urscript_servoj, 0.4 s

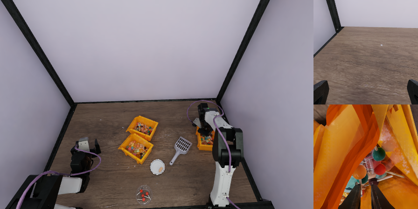R joints -5 123 95 -56 21 -50, 421 -399 41, 4 -37 -93, 69 -66 30, 11. L joints -4 89 13 62 -16 -2, 361 331 97, 95 21 -23, 20 -98 -5, 87. Camera -55 -30 873, 66 -5 -75, -5 -100 1
servoj([-0.0804, 2.1496, 1.6511, -0.9827, 0.3681, -0.8639]) # right
rq_move(223) # right
servoj([-0.0720, 1.5496, 0.2203, 1.0866, -0.2716, -0.0316]) # left
rq_move(1) # left

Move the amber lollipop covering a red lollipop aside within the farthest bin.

servoj([-0.0795, 2.1010, 1.8660, -1.2713, 0.3800, -0.8634]) # right
rq_move(219) # right
rq_move(0) # left
